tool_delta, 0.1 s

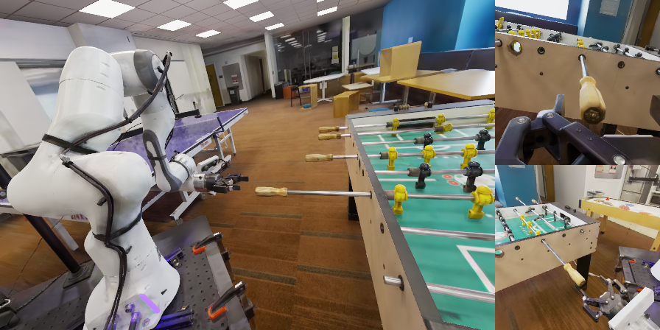R -83 377 674, 94 0 -34, -33 -16 -93, 88. Camera 490, -8 41 91, 98 19 0

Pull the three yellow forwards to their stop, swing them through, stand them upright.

R500498499500500501500
